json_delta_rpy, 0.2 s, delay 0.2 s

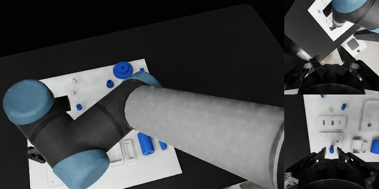R 419 112 67, 0 0 -100, -4 -100 0, 41. L 326 249 324, 1 1 -100, -69 -73 -2, 85. Camera 149 6 757, 48 -16 -86, -30 -95 1

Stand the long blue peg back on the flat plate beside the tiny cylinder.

{"right": {"position": {"x": 0.1, "y": -0.4, "z": 0.3}}}
